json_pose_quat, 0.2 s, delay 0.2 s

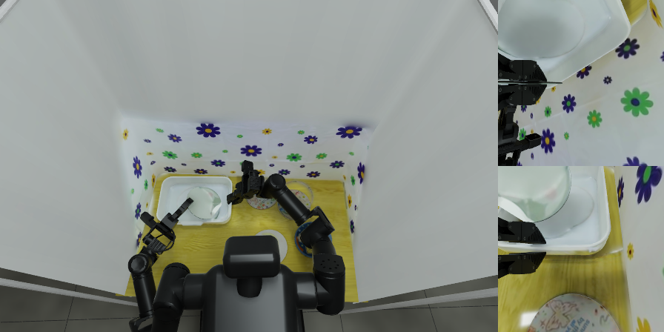R 444 82 69, 2 47 -88, -2 -88 -47, 14. L 415 270 150, 81 -48 -33, 11 -43 90, 4. Camera -85 -5 1349, 49 0 -87, -3 -100 -1
{"right": {"position": [0.444, 0.082, 0.069], "rotation": [0.242, -0.970, 0.012, -0.005], "gripper": 0.014}, "left": {"position": [0.415, 0.270, 0.150], "rotation": [0.451, 0.765, 0.286, 0.360], "gripper": 0.004}}

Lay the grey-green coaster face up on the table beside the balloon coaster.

{"right": {"position": [0.441, 0.074, 0.088], "rotation": [0.248, -0.969, 0.012, 0.000], "gripper": 0.030}, "left": {"position": [0.362, 0.254, 0.149], "rotation": [0.521, 0.752, 0.314, 0.255], "gripper": 0.000}}
